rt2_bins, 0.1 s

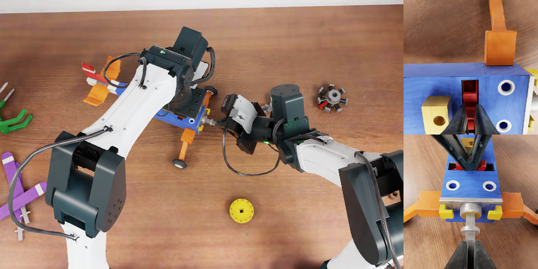R 359 -29 90, 35 80 -49, 92 -40 1, 7. L 395 59 106, 15 -5 -99, -40 -92 -1, 9. Camera 24 20 904, 36 0 -93, -3 -100 -1

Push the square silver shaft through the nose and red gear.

0 128 128 128 127 128 128 255 128 128 128 128 128 128 255
